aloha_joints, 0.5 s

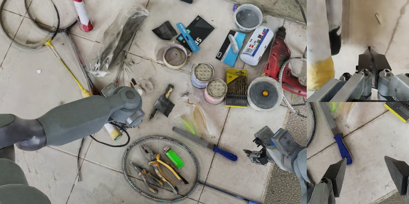R joints -56 51 0 88 -5 -34 -51, 405 -184 122, 18 40 -90, 89 -46 -3, 56. L joints 37 -54 37 -76 -138 -10 -60, 353 198 11, 0 0 -100, 85 -52 0, 2. Camera 110 28 1452, 23 8 -97, 34 -94 0
[0.640, -0.941, 0.647, -1.330, -2.415, -0.167, -1.048, 0.02, -0.970, 0.881, 0.005, 1.540, -0.083, -0.594, -0.882, 0.56]

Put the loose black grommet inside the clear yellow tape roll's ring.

[0.620, -0.864, 0.624, -1.496, -2.437, -0.215, -1.139, 0.00, -0.970, 0.881, 0.005, 1.540, -0.083, -0.594, -0.882, 0.56]
